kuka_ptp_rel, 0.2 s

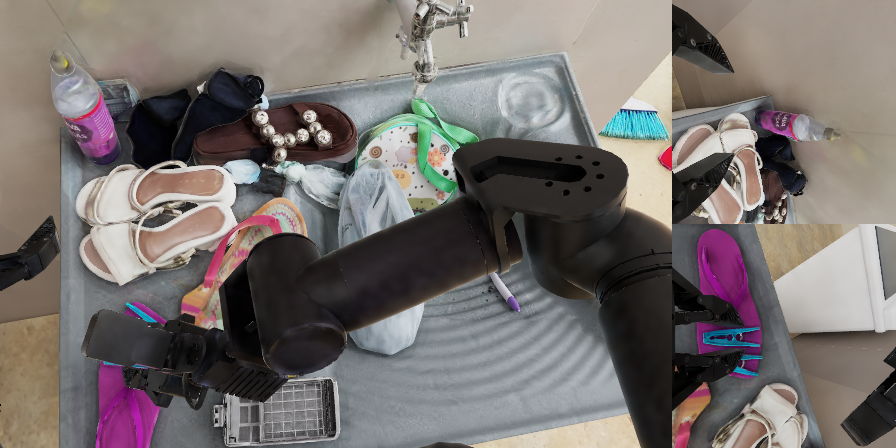R joints 105 -168 -76 -108 -91 29 -37, 296 225 38, 25 62 -74, 93 -37 0, 32. L joints -2 10 18 -136 -29 72 -61, 481 336 135, 79 -21 -57, -26 -97 -1, 103. Camera 155 -17 769, 36 -6 -93, -18 -98 0

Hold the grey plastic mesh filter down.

R: PTP_REL {A1 -0.69, A2 0.57, A3 -0.73, A4 -1.26, A5 -1.19, A6 0.69, A7 -0.68}
R: GRIP(32.6)
